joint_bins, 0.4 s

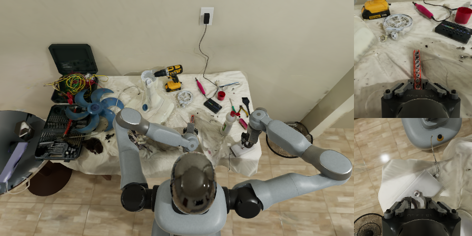R joints -107 -26 62 114 1 33 -69, 365 -344 78, -1 0 -100, 34 94 -1, 27. L joints 149 72 -86 -110 -137 -19 -64, 518 -27 13, 70 -8 -71, -12 -99 0, 15. Camera -160 33 1273, 51 3 -86, 2 -100 -2

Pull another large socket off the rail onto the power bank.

114 99 142 133 135 94 141 67 128 128 128 128 128 128 128 21
